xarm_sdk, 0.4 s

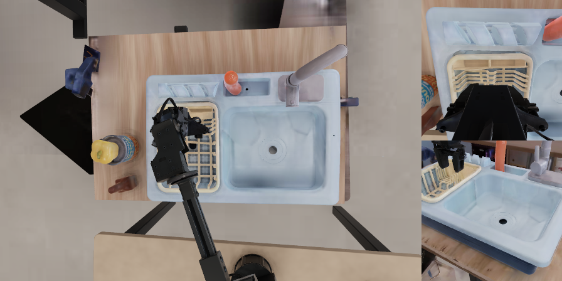R 344 127 76, 0 0 -100, -1 -100 0, 38. Camera 349 -6 739, -4 13 -99, -2 -99 -13
arm.set_servo_cartesian([344.4, 127.2, 76.4, -179.8, 0.0, -0.4])
arm.set_gripper_position(671)

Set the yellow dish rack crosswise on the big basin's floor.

arm.set_servo_cartesian([346.9, 123.9, 48.6, -179.6, -0.7, 0.9])
arm.set_gripper_position(596)
